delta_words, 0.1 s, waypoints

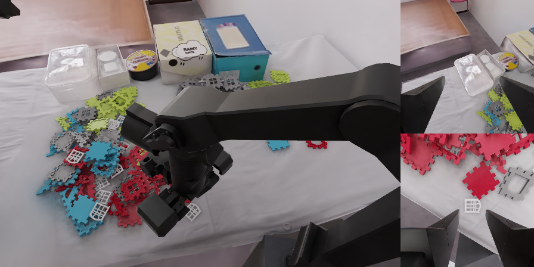R -19 452 196, -2 100 0, 67 2 74, 39. L -431 223 518, 9 65 75, 99 1 -13, 86. Camera 501, 1 77 63, 100 -1 0

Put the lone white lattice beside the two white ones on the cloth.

R right 4 down 38 near 1 tipaway 0 open 2 L up 1 tipaway 0
